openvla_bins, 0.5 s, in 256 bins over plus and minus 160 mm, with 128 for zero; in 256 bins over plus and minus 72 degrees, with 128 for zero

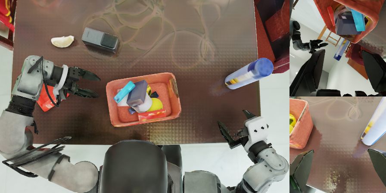R 268 66 688, -34 -65 68, 93 -35 12, 82. L -142 -29 673, 83 25 50, -10 -82 57, 55. Camera 849, 1 -12 -99

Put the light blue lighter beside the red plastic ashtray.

128 128 128 128 128 128 255 145 129 127 123 79 132 154
